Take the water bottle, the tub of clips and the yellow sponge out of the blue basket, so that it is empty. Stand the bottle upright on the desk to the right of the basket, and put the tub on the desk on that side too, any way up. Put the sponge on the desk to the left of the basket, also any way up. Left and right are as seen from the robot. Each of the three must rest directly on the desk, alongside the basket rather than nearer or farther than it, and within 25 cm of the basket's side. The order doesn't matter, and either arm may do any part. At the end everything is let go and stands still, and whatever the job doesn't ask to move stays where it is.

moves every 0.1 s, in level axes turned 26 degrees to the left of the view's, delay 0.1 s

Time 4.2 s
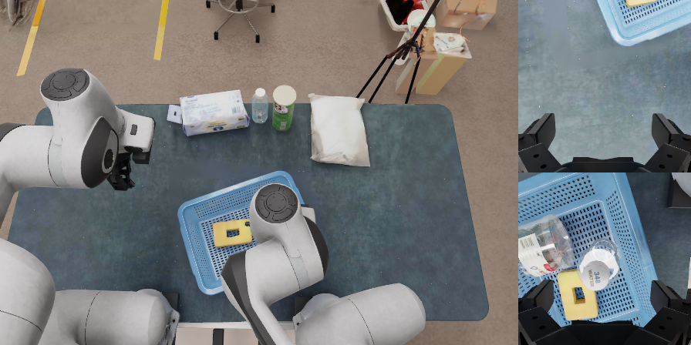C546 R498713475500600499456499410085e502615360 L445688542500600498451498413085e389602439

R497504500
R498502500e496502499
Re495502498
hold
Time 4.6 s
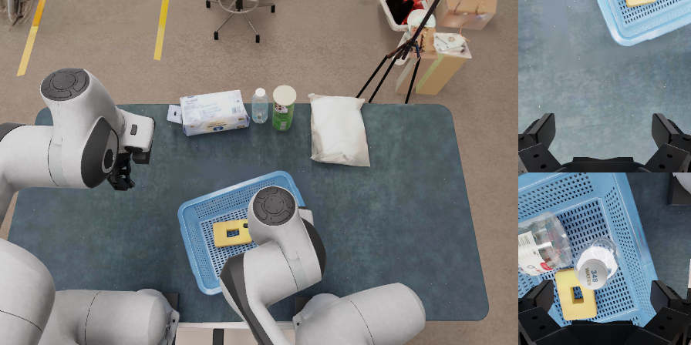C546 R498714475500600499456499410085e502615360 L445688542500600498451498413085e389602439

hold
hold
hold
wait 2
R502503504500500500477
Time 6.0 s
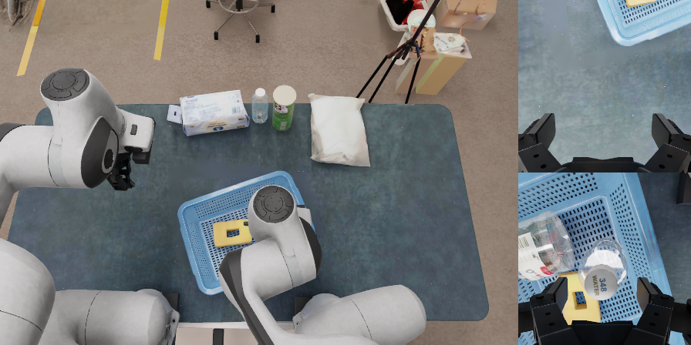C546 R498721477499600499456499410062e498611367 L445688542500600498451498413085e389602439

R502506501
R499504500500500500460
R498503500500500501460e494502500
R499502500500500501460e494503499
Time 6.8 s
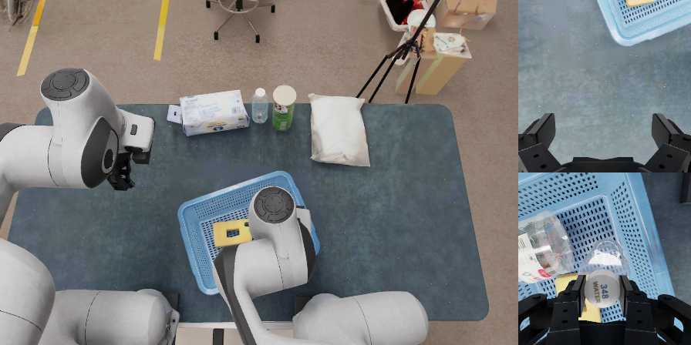C546 R499723477499600499456499410029e489614367 L445688542500600498451498413085e389602439

R500500500501500500471
Re502499500
Re506495503
Re507494504
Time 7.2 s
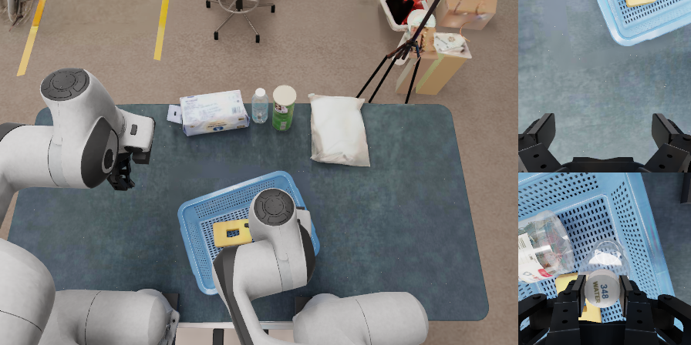C546 R499723477499600500456500410029e488615366 L445688542500600498451498413085e389602439

Re507495503
Re506496502
Re506496502
R500476500
R500451500
R502433498
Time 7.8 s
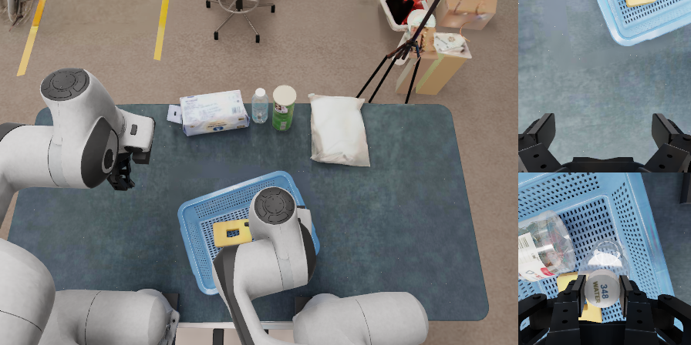C546 R499715477499600501456501410029e488618363 L445688542500600498451498413085e389602439

R505436495
R516455489
R522465484
R527480478
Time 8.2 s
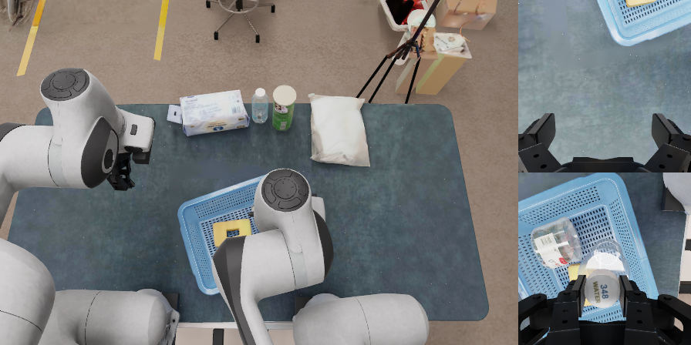C546 R504694474499600500455500410029e485627355 L445688542500600498451498413085e389602439

R528487478
R529495478
R530498477
R529499476e486523494
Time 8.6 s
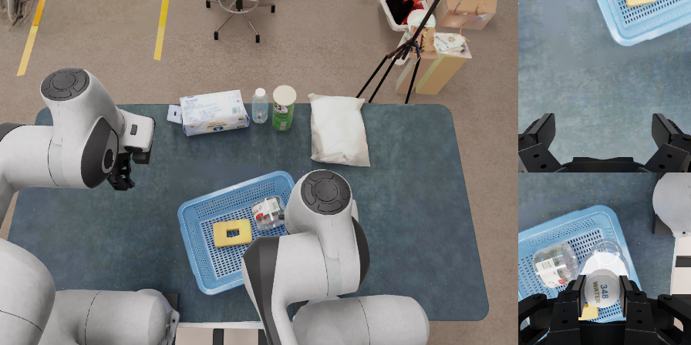C546 R515691465499600500455500410029e482636350 L445688542500600498451498413085e389602439

R530498476e484521496
R530498477
R530498477
R529500477
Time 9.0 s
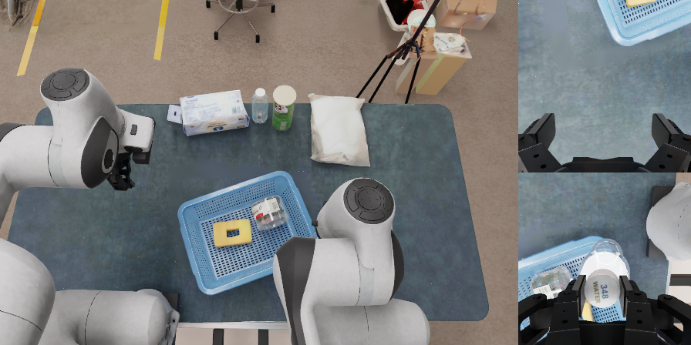C546 R527691456499600500455500410029e477643349 L445688542500600498451498413085e389602439

R529501477
R528507478
R526513479
R521519485497500502490
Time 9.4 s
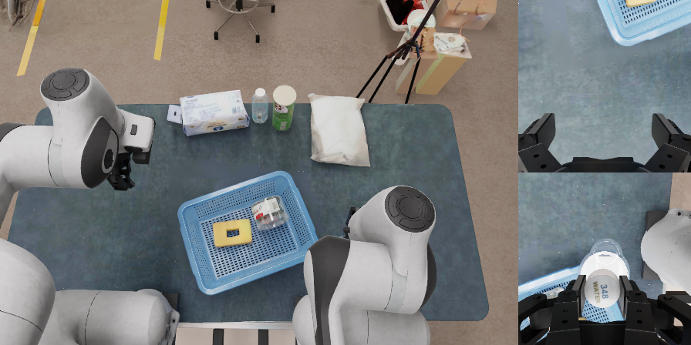C546 R538694447499600500455499410029e474646349 L445688542500600498451498413085e389602439

R511516492500500500490
R508519495e756605433
R507525497500499500490e773625433
R503527498e763624440
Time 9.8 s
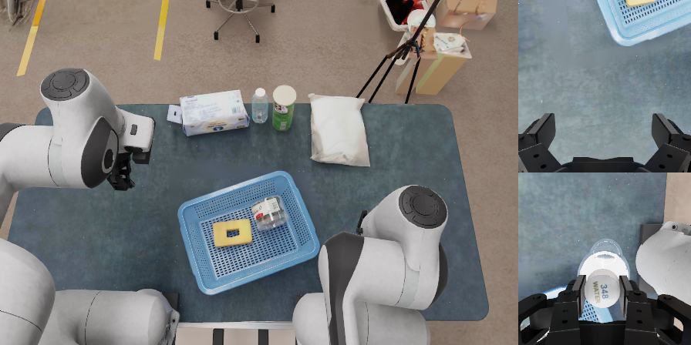C546 R542696442499600497454497411029e490651346 L445688542500600498451498413085e389602439

R504533510499498502490e719594476
R507527513e643559506
R506515507e566534511
R504503500
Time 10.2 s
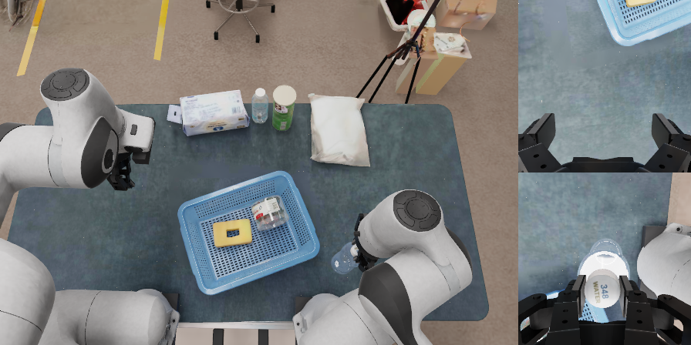C546 R542705446497600496457495410029e538673334 L445688542500600498451498413085e389602439

R505497494
R502500495
hold
R498499501
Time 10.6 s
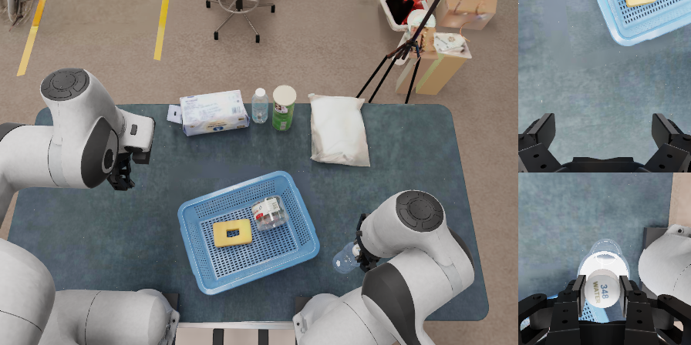C546 R543705445498600496456496410029e540675335 L445688542500600498451498413085e389602439

hold
R501500498
R501501498
hold
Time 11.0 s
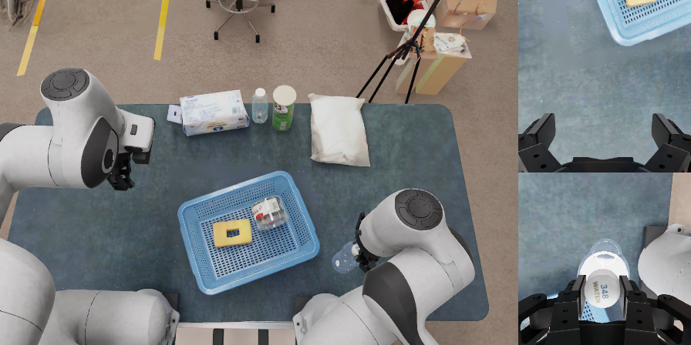C546 R543704445497600496456495410029e541675335 L445688542500600498451498413085e389602439

hold
hold
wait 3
R514503503
R528506507
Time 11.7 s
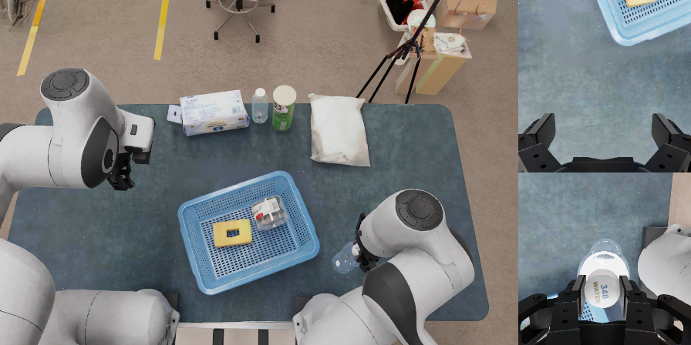C546 R544705445498600496456496410029e540672335 L445688542500600498451498413085e389602439

R539508509501501500490e480466497
R537507509501500500490e477457498
R536508507502500499490
R536509506
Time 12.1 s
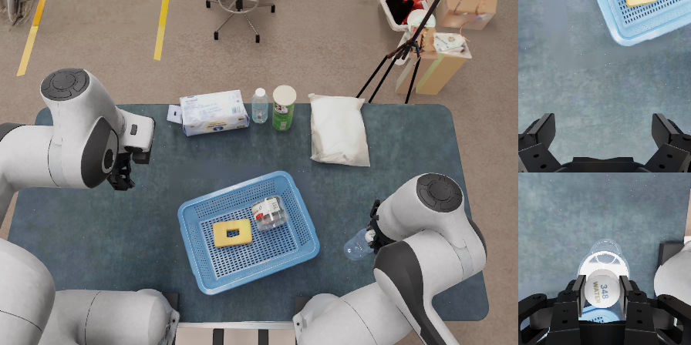C546 R559707448499600497455497411029e537662335 L445688542500600498451498413085e389602439

R534509509e507478507
R535509511501500499490e509469510
R529514508
R520519503
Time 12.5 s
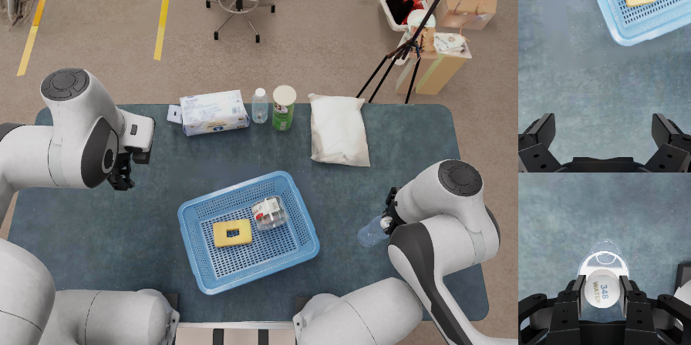C546 R572711452500600499455499411029e537653337 L445688542500600498451498413085e389602439

R512520502
R509516503
R504513502
R501512501
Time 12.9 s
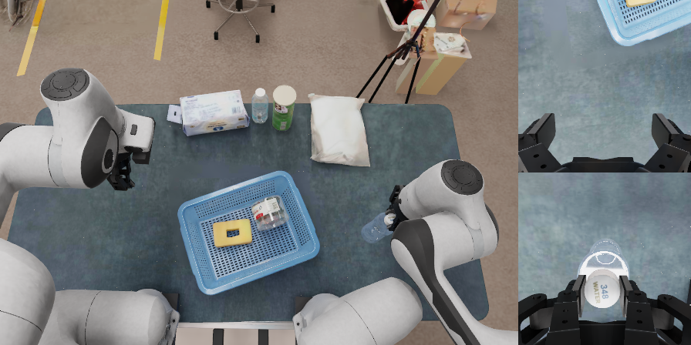C546 R576718452499600500456499410029e539652338 L445688542500600498451498413085e389602439

R501510500
R501509500
R501508500
R501507500
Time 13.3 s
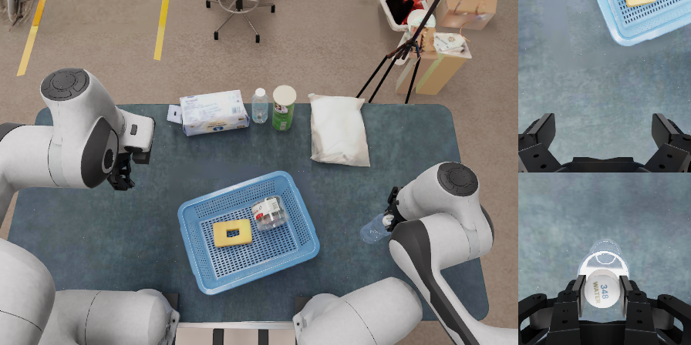C546 R576722453499600500456499410029e539651338 L445688542500600498451498413085e389602439

R501506500
R501506500
R500504500
R500502500
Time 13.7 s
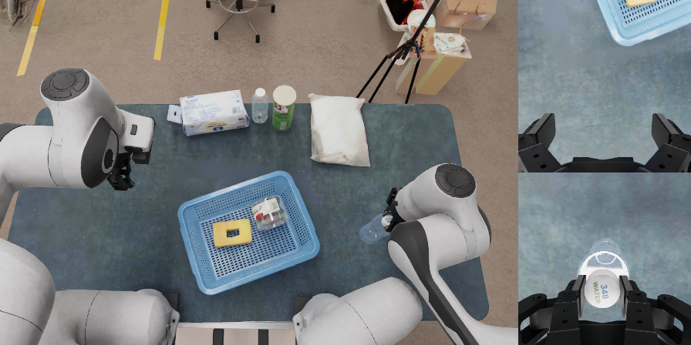C546 R576723453499600500456499410029e540651338 L445688542500600498451498413085e389602439

hold
hold
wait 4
R500501500500500500540
R500501500500500500540
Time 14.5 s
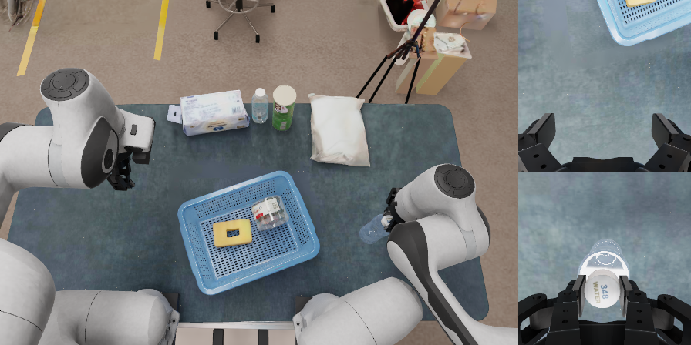C546 R576723453499600500455500411029e540651338 L445688542500600498451498413085e389602439

R500500500500500500540
R499499500500500500540
R491485506500499500538
R483472511500498500529
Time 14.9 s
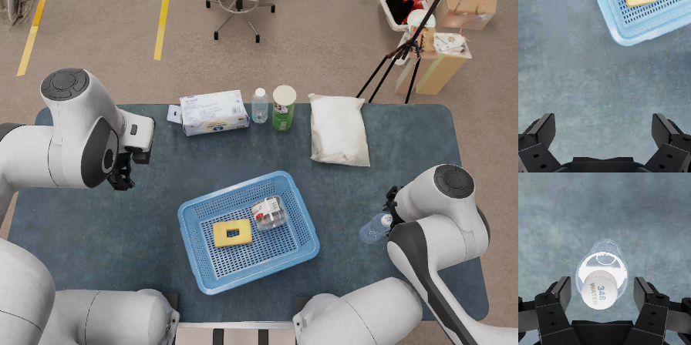C546 R575723453499600500456500410065e541651339 L445688542500600498451498413085e389602439

R474478517500496500519
R471496519499496501511
R470508521500496501500
R471507522500496500500
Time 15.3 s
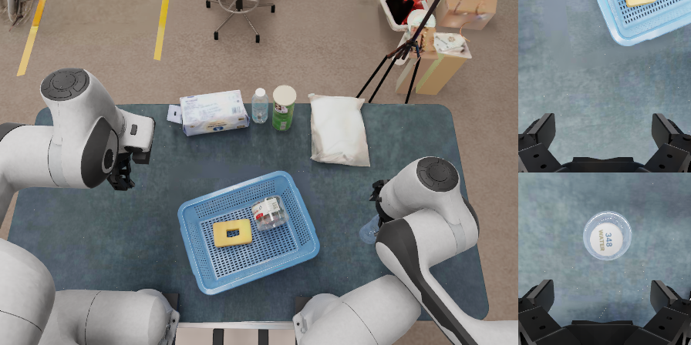C546 R564718460499600500461500408085e546649342 L445688542500600498451498413085e389602439

R472506522500496500500
R471506521499496500500
R471506522500496500500
R472506521500496500500
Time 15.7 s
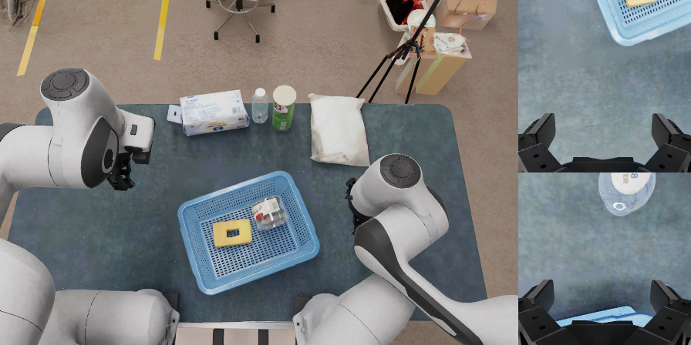C546 R552721469499600500467500406085e556644350 L445688542500600498451498413085e389602439

R472506521500496500500
R472507521499496500500
R471507522500496500500
R471507522500496500500e527485541
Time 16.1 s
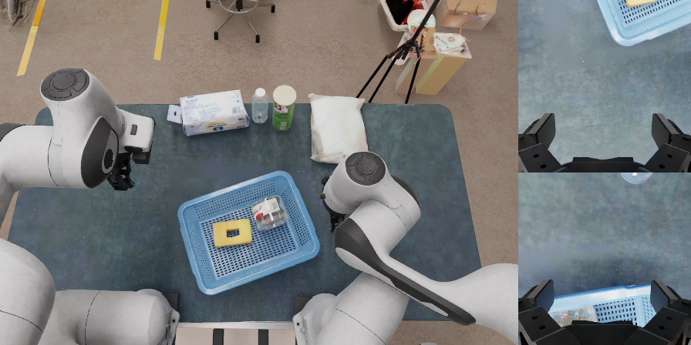C546 R540724477499600500473500404085e566637362 L445688542500600498451498413085e389602439

R472506522500496500500
R473507522500496500500
R472507523500496500500
R472507522500496500500
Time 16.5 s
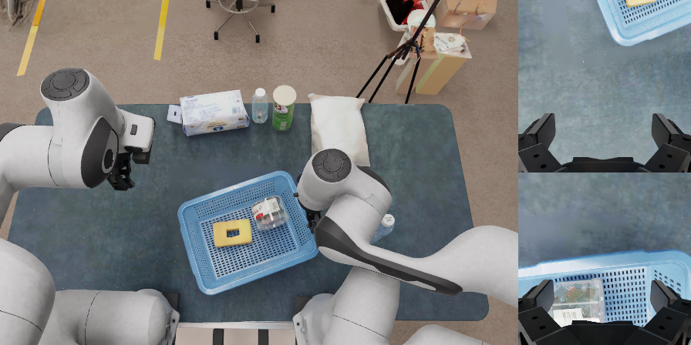C546 R528727485499600500479500402085e574631379 L445688542500600498451498413085e389602439

R473506521499496500500
R477506519500497500500
R483505514
R487505511500498500500
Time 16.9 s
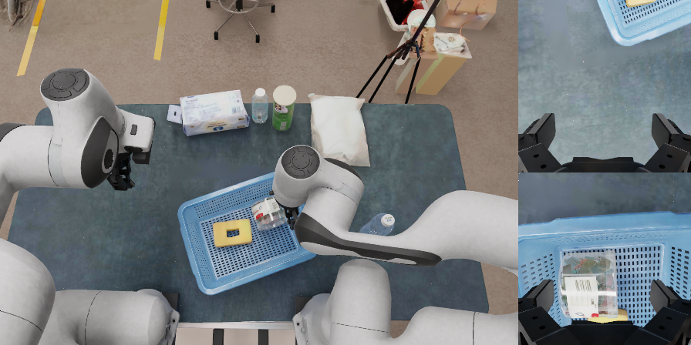C546 R518729492499600500483500401085e577625396 L445688542500600498451498413085e389602439

R490505509
R490505509500498500500
R491504508
R494504506500499500500
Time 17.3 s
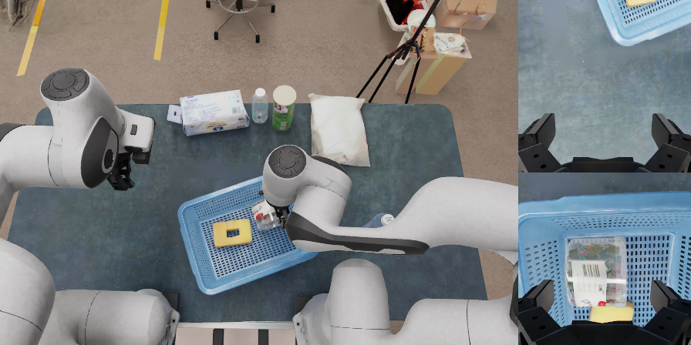C546 R515731495499600500485500401085e576622403 L445688542500600498451498413085e389602439

R495503505
R494503505
R496504504500498500500
R497506503e503503510
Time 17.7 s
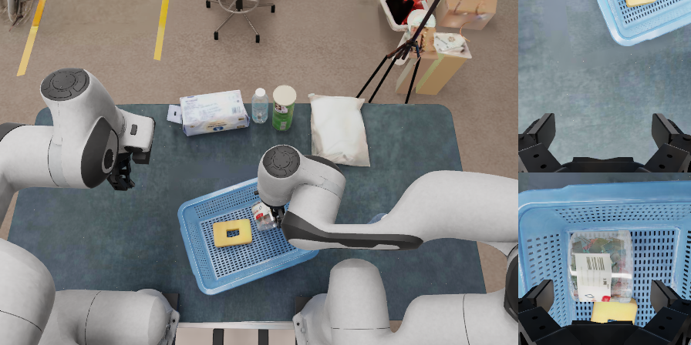C546 R513732497500600500487500401085e576621407 L445688542500600498451498413085e389602439

R498505502
R498502502
R499499502
hold
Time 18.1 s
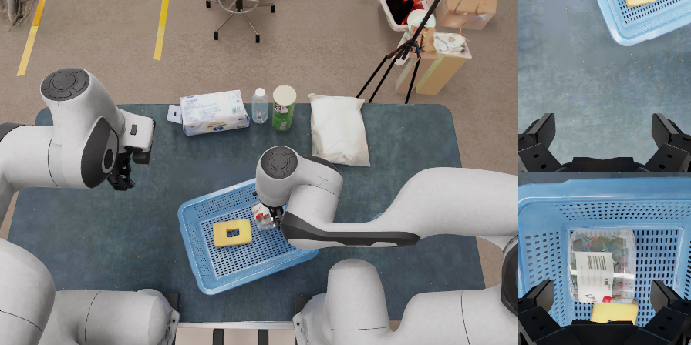C546 R512734497500600500488500401085e577622409 L445688542500600498451498413085e389602439

hold
hold
hold
hold
R499511500
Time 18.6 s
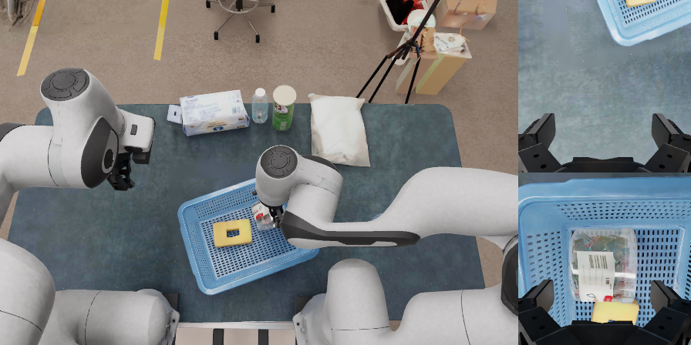C546 R512734497499600500488500401085e577622410 L445688542500600498451498413085e389602439

R499522500
R498529500
R499523501
R500517502
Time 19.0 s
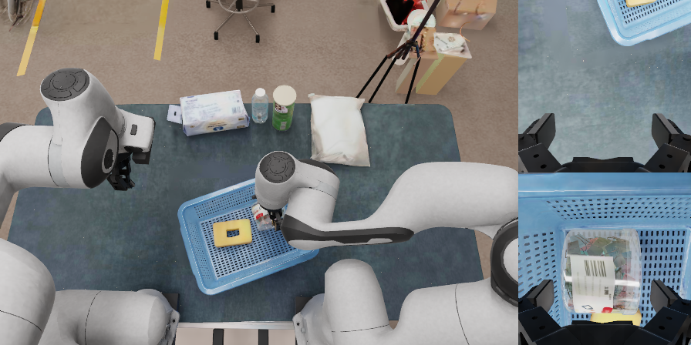C546 R512742497500600499488499401085e576621416 L445688542500600498451498413085e389602439

R501514502
R500511501
R500509501
R500508501
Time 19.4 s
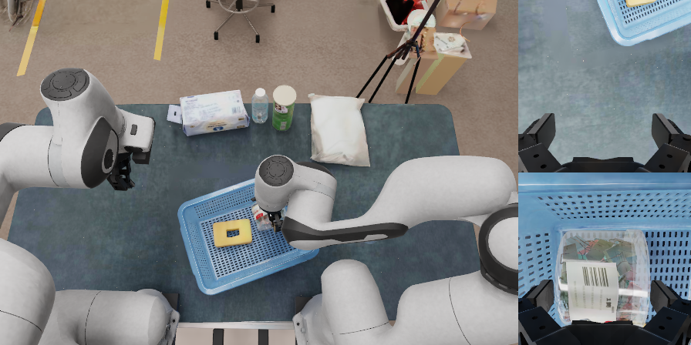C546 R512747497500600499488499401085e575621420 L445688542500600498451498413085e389602439

R501508500
R500508501
R500507501
R500506501500500500460
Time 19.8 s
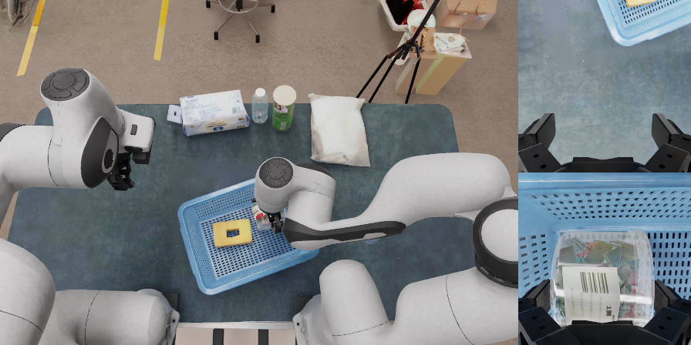C546 R512750497499600499488499401085e575621422 L445688542500600498451498413085e389602439

R500503500500500500460
R501501501501501500460
R501501501501501500460
R501501500501500500460e502502499
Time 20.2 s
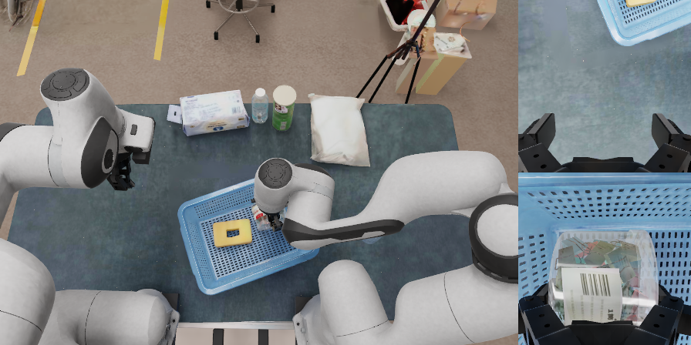C546 R512750497500600499487499401072e576621424 L445688542500600498451498413085e389602439

R501501500500500500460e502502499
hold
hold
R501476500
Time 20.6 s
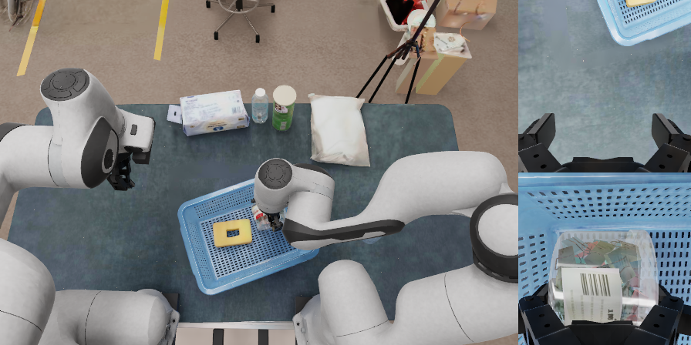C546 R512751497500600500487499401072e576621420 L445688542500600498451498413085e389602439

R501451500
R504434498
R508437495
R515453493
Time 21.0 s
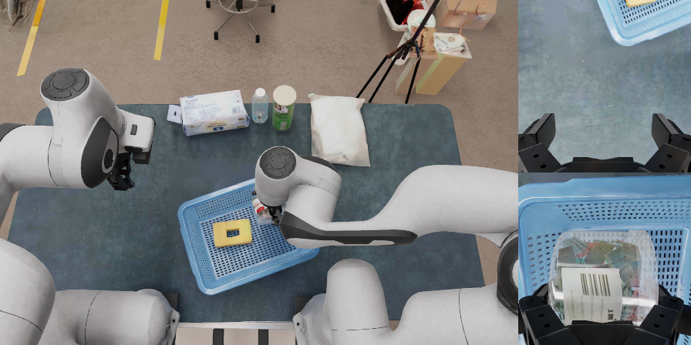C546 R514730497500600500487500401072e576622406 L445688542500600498451498413085e389602439

R523463492
R530480489
R532487489
R533494489
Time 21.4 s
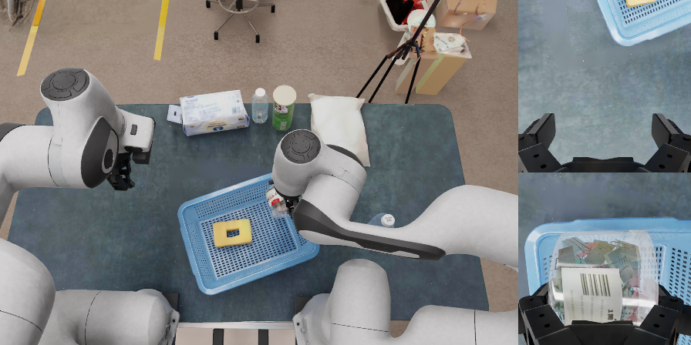C546 R525720494499600499487499401072e578628390 L445688542500600498451498413085e389602439

R533496490
R534498490e491509468
R534499489e489508470
R534499490
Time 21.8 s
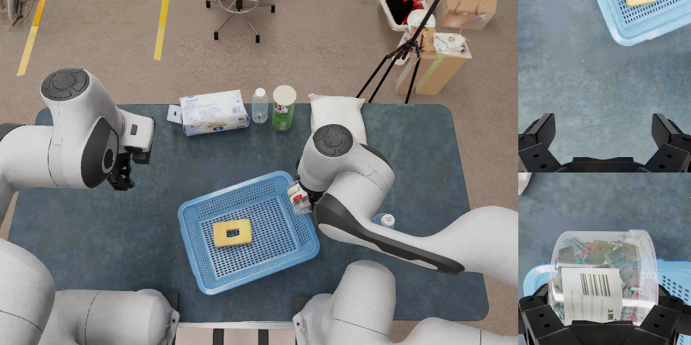C546 R539719490500600499487499401072e576633378 L445688542500600498451498413085e389602439

R533499490
R533500491
R535502490
R533508491
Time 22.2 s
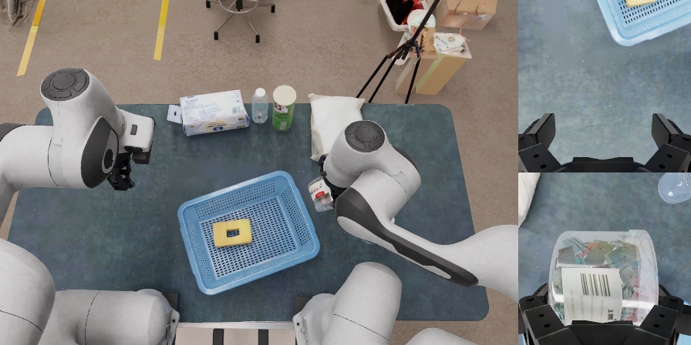C546 R553720486500600499487499401072e573636370 L445688542500600498451498413085e389602439

R530514491
R522523495
R517528497
R509533499
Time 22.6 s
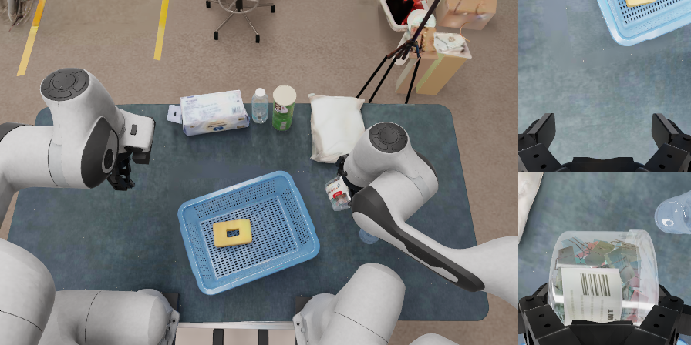C546 R563728483499600499487499401072e572638366 L445688542500600498451498413085e389602439

R504534500
R500520502e503494509
R500518502e504494510
R501517502
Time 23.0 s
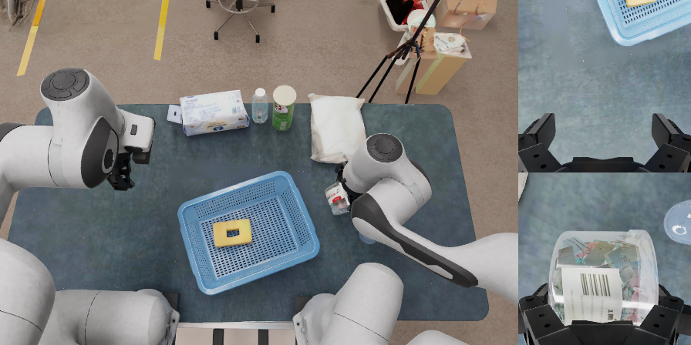C546 R564738482499600499487499401072e574638369 L445688542500600498451498413085e389602439

R500522501
R499513503
R501508503
R501508501
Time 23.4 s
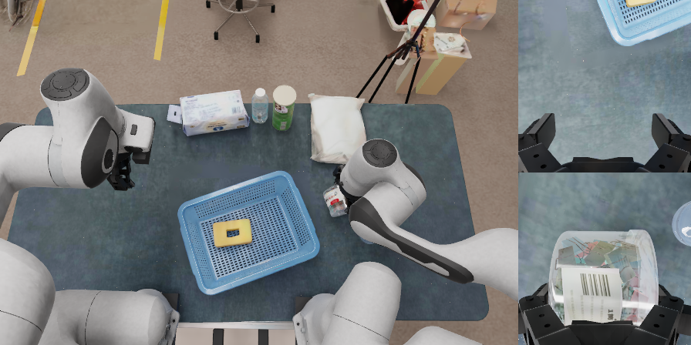C546 R564745482499600499487499401072e576638372 L445688542500600498451498413085e389602439

R500511501
R500508502
R501506502
R500506501
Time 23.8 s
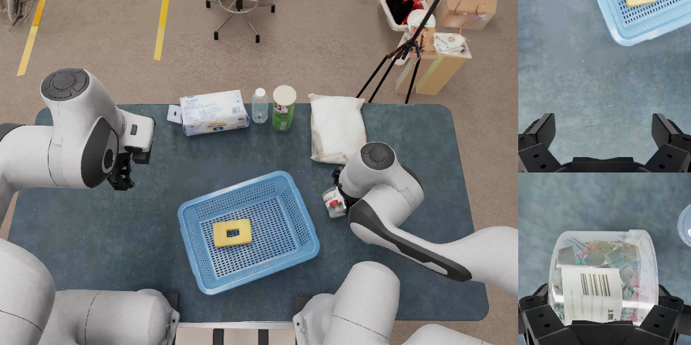C546 R564749482499600499487499401072e577639374 L445688542500600498451498413085e389602439

R500504501
R500504502
R501504502
R500503501
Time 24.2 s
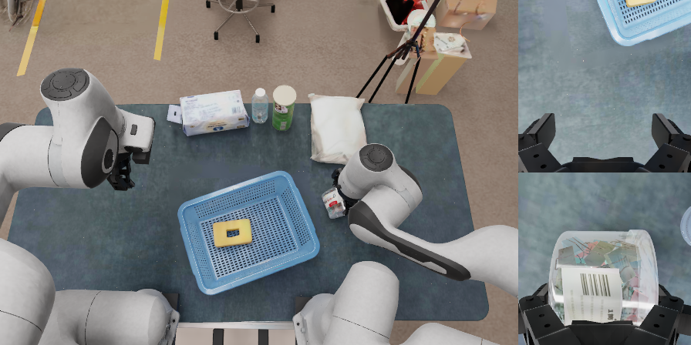C546 R564751482499600499487499401072e578639374 L445688542500600498451498413085e389602439

hold
hold
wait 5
R500501501501500500514 L507510492
R500501501501500500513 L513521484500498500500
